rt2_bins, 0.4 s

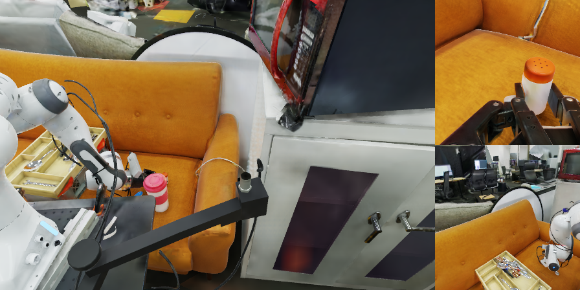R 484 -250 85, 33 -83 -46, -92 -38 3, 32. Camera -339 -469 1073, 73 -4 -68, -6 -100 0

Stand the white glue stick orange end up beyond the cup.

0 128 129 128 127 129 127 255
